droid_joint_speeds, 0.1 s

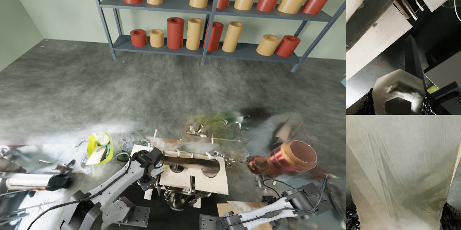R joints -68 150 81 -26 1 16, 130 -572 -190, -7 8 -99, -99 -10 6, 74. L joints -28 71 44 -70 -1 13, 136 163 80, -9 7 -99, -67 -74 1, 42. Camera -41 27 889, 62 4 -79, 10 -99 3

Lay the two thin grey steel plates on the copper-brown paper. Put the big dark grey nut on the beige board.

[0.08, 0.71, -0.10, 0.80, -0.01, 0.13, 0.41, -0.75, 0.66, 0.48, 0.21, -0.03, 0.46, 0.79]
